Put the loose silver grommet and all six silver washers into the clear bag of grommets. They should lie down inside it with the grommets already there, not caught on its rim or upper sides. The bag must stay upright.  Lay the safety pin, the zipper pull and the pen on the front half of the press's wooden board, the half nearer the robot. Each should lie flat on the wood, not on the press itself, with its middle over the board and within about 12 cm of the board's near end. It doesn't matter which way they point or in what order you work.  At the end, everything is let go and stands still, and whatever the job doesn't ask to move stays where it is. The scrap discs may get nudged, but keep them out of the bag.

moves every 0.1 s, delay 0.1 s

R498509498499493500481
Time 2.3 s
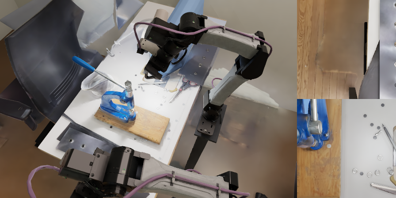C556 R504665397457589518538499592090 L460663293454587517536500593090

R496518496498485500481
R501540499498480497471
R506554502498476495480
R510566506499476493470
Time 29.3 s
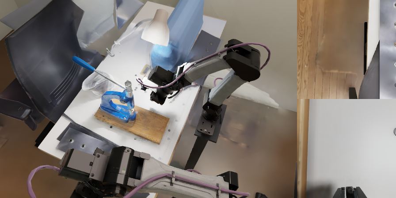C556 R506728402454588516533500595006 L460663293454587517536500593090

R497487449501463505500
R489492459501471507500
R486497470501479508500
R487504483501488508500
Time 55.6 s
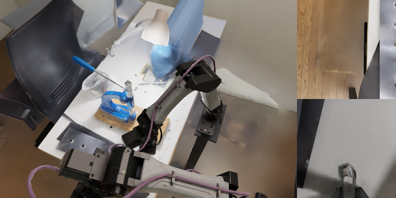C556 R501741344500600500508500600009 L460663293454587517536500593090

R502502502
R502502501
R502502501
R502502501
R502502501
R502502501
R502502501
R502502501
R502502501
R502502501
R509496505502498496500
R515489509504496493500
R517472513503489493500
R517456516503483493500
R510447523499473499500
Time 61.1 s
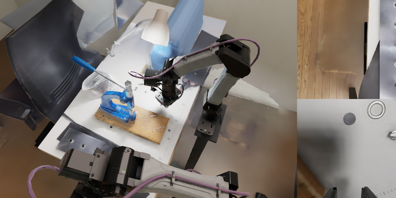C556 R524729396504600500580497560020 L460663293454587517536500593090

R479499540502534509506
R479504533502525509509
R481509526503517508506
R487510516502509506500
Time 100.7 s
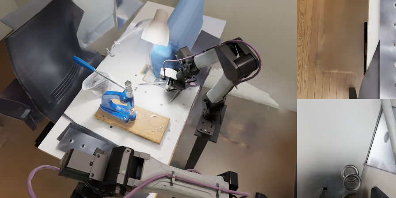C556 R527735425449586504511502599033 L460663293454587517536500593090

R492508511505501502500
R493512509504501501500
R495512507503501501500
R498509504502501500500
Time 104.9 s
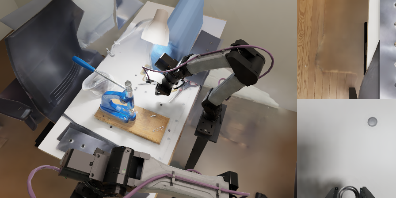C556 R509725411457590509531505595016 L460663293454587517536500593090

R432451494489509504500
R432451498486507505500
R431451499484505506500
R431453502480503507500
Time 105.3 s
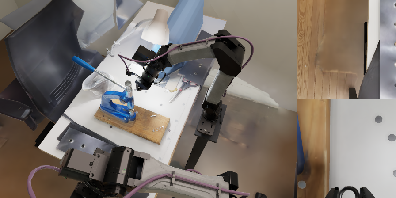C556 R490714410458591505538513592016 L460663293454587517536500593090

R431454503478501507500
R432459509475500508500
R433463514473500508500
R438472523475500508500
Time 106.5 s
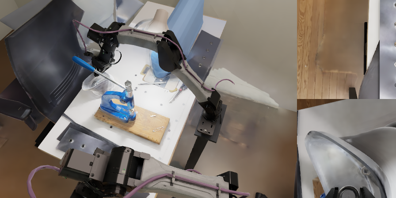C556 R440708423455586474542545578016 L460663293454587517536500593090

R489508500509502500500
R491507503507502501500
R492505503506501501500
R491501504504500503500
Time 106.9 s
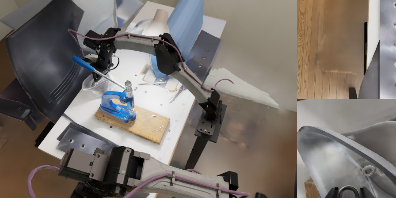C556 R440712420460590480545538581016 L460663293454587517536500593090

R490497503502500504500
R490497503502500505500
R490496504501500505500
R491496504502500505500
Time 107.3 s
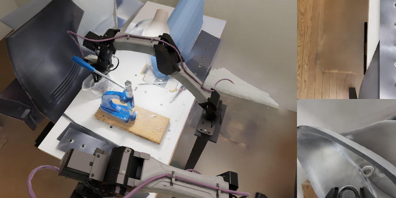C556 R440713420461590481546537581016 L460663293454587517536500593090

R492496503501499504500
R492496503501499504500
R492495503501499504500
R493495503501500504500
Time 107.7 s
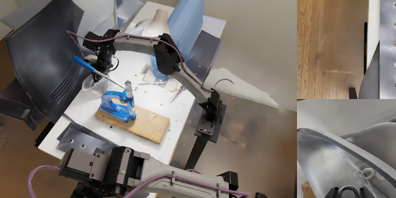C556 R439713420460590482546537581016 L460663293454587517536500593090

R494495503501500503500
R495495502501500503500
R497495501
R498496501
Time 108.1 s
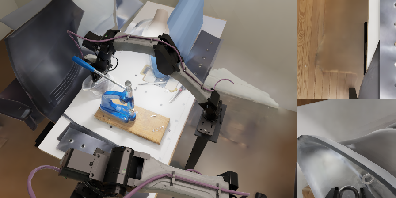C556 R438713420459589482545537581016 L460663293454587517536500593090

R499497500
R500497500
R500498500
R500498500
R500498500
R500498500
R501498500
R500498500
R500498500
R501498500
R500498500
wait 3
R500498500500500500514
R500498500500500500506
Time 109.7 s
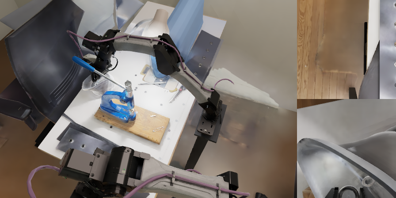C556 R438713421458589483544537582018 L460663293454587517536500593090

hold
hold
R502501499
R502501499
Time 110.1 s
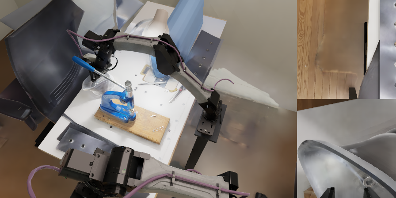C556 R437712421457589483544537582022 L460663293454587517536500593090

R502501499
R502490495493496503500
R502478491487493506500
R501463500487493511500
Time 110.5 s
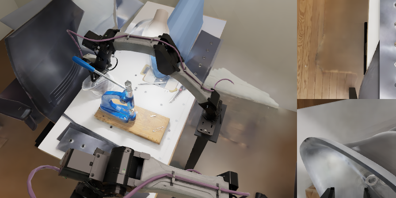C556 R437711419457588480543540581022 L460663293454587517536500593090

R500453514490496516500
R503460524497500515500
R505464526504504514500
R514469517513507511500
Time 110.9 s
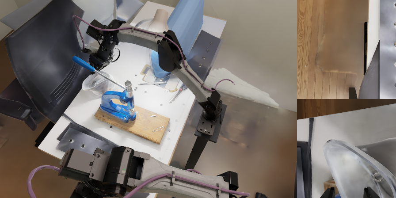C556 R438702425448580472538551577022 L460663293454587517536500593090

R521474511519509509500
R537484498525511504500
R548492492528512501500
R557504486527510499500
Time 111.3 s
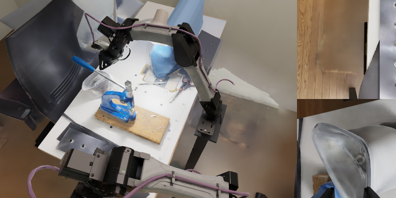C556 R451698425445582487542541581022 L460663293454587517536500593090

R560511488525509499500
R560518494522507499500
R561523498520506498500
R560527500518504498500
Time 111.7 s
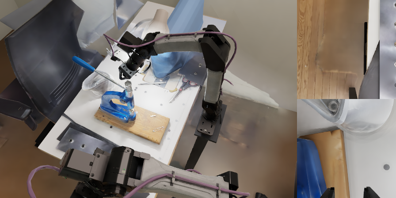C556 R472702417450586504547524585022 L460663293454587517536500593090

R561529501516502498500
R562531502514498497500
R563533504513496496500
R562532512510494495500
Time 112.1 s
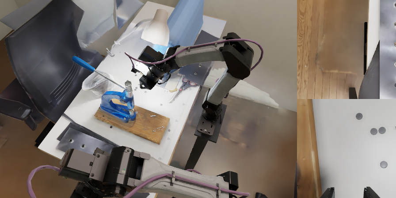C556 R497715412456588515549510587022 L460663293454587517536500593090

R562532519508493493500
R551527530506496494507
R542524534504497495507
R524524530503499497508
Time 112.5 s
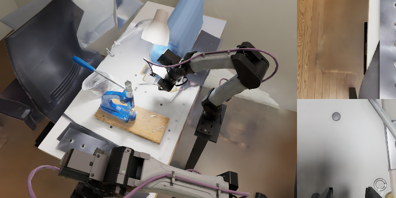C556 R518724419463591520550502586026 L460663293454587517536500593090

R511526524503500499505
R503528510501499499500
R501526504500500499500
R502518500500500499500
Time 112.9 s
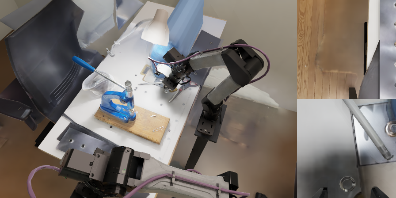C556 R523731426467592520552500585033 L460663293454587517536500593090

R503512499499500499500
R504508498
R504507498
R504507498
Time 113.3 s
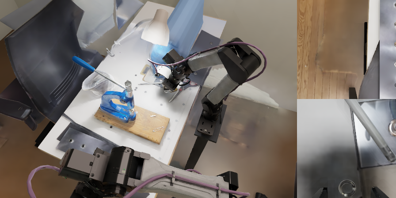C556 R523733426467592520552500585033 L460663293454587517536500593090

R504507498
R504507498
R503506498
R502503499
hold
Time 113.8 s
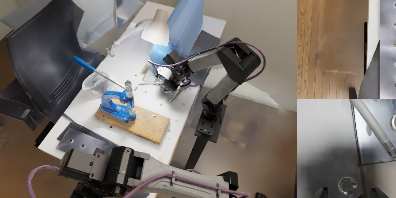C556 R524735425468593519552501585033 L460663293454587517536500593090

hold
hold
hold
R497497509505518506500
R494494518510535513500
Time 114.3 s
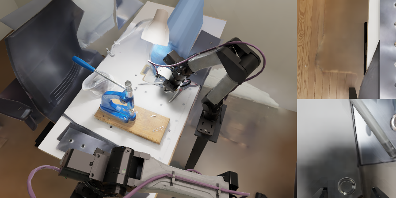C556 R524735426467592520553501585033 L460663293454587517536500593090

R494496516512539515500
R492495512513535515500
R493498508510524511500
R494501505507515507500
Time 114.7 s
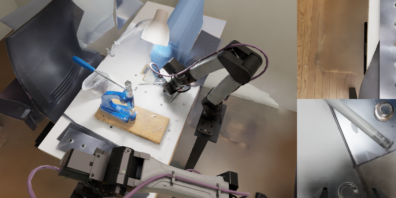C556 R524738425467588535574501568033 L460663293454587517536500593090

R496502505505508504500
R498505502503503501500
R500504501
R500502502502501499500
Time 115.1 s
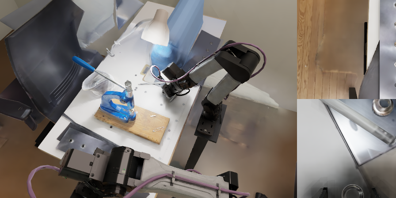C556 R523740425467586539578501563033 L460663293454587517536500593090

R502502502
R503502501
R503502501
R503502501
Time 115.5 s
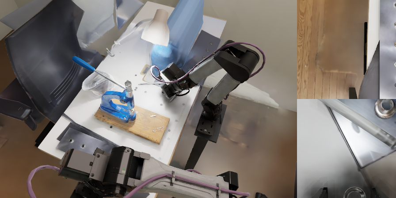C556 R523740425466586539578502563033 L460663293454587517536500593090

R503502501
R503502501
R504502501
R504502501
R504502501
R504502501
R504502501
R504502501
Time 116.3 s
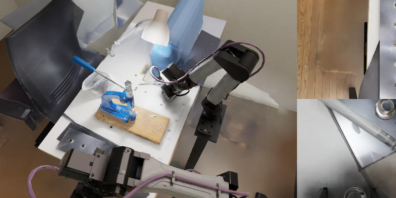C556 R523740425466585540577501563033 L460663293454587517536500593090

R504502501500502498478
R504502501500502498478
R504502500500502498488
R504502499
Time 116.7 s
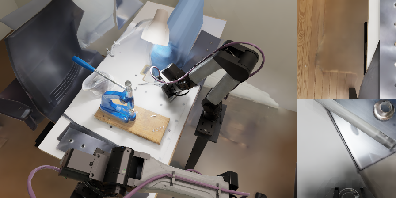C556 R523740425467585540578501563016 L460663293454587517536500593090

R503502499
R503502498
R503502498499500498506
R503502498
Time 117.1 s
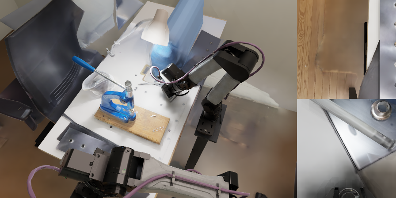C556 R523740425467585541579500562016 L460663293454587517536500593090

R503502498
R502501498
R502501499
R502501499
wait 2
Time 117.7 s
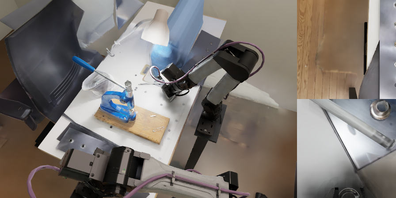C556 R523740425468585541579500562016 L460663293454587517536500593090

hold
R509500492496500496500
R517499486493501493500
R511487482492500494500
R499475482493500497500
R470460485494497504500
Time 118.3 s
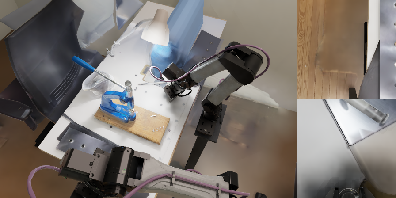C556 R528740421476590536579497562016 L460663293454587517536500593090

R441445492496495512500
R423441496495493515500
R417444494493491516500
R418451491491490514500
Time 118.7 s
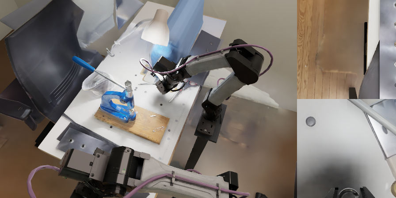C556 R514726418471591529574502567016 L460663293454587517536500593090

R419453488490488514500
R418453488488487515500
R417452488486486515500
R418453488484484515500
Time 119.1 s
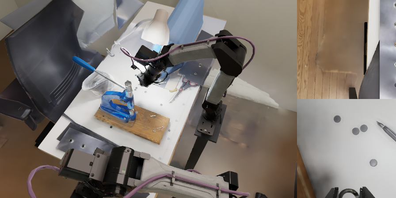C556 R491714417463591517567513573016 L460663293454587517536500593090

R418454486482482515500
R422458489478479515500
R425461492476478514500
R429468503476479513500
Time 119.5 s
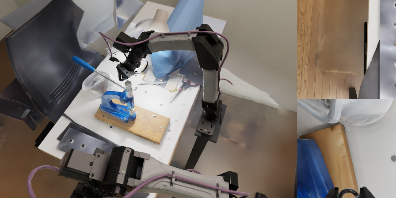C556 R467704416455589495555532578016 L460663293454587517536500593090

R434473513477482512500
R445484516485487510500
R455493514493491508500
R466505504500494504500
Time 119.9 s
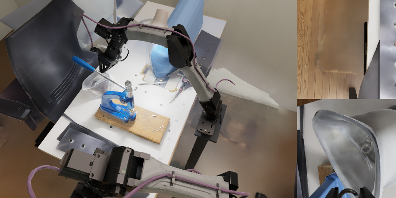C556 R448700423452584475544548576016 L460663293454587517536500593090

R468511499505497503500
R473515493508498502500
R476516491510499501500
R479510494509500502500
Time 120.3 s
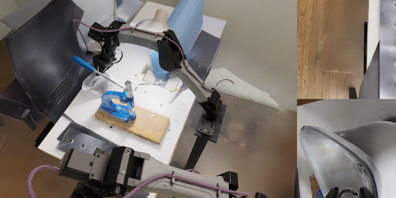C556 R442708424458587475544544578016 L460663293454587517536500593090

R481508497508501503500
R483505500507501504500
R483504499505501505500
R484501498503500506500
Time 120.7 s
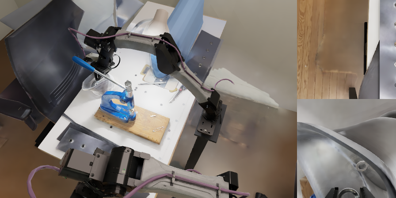C556 R441712421462591481546536581016 L460663293454587517536500593090

R485499497501499506500
R487498499500499506500
R488497499500500506500
R488497499500499506500
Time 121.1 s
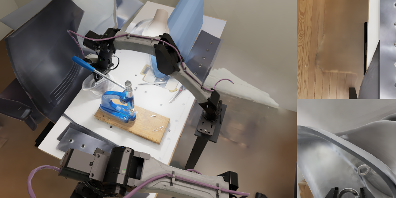C556 R441712421462591483546535582016 L460663293454587517536500593090

R488497499500499506500
R490496499500499505500
R491496499500499505500
R491496499500499504500
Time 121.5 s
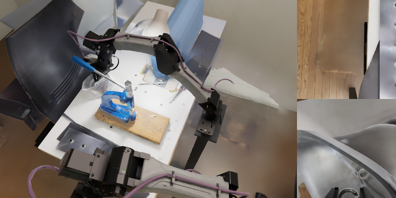C556 R440713421460590483546535582016 L460663293454587517536500593090

R493496498499499503500
R495495498
R496496499
R496497501
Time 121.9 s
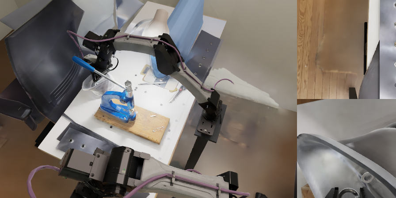C556 R438713420459589482544537582016 L460663293454587517536500593090

R497498501
hold
hold
hold
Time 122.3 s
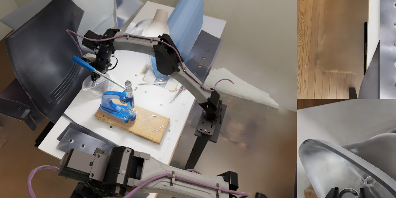C556 R437712421457589482543538582016 L460663293454587517536500593090

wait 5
R501500500500501500514
R501500500500501500506
hold
hold
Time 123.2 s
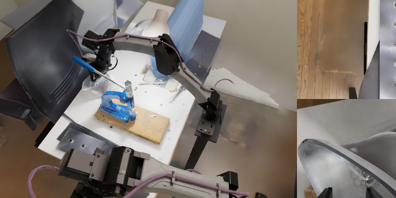C556 R437712421458589482544538582024 L460663293454587517536500593090

hold
hold
R500498501
R499485497495497505500
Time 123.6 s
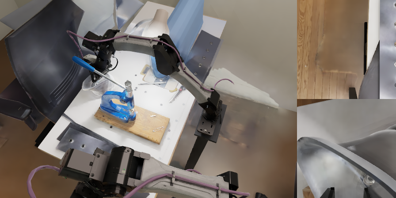C556 R438713420459589482545538581022 L460663293454587517536500593090

R499473493489494508500
R500458503488494513500
R500445514490495517500
R504446527498500517500
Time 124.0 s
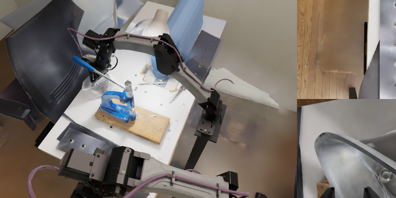C556 R437709419454585472539547579022 L460663293454587517536500593090

R507449531506503516500
R515457522516504513500
R521465516524505510500
R536480506532504505500
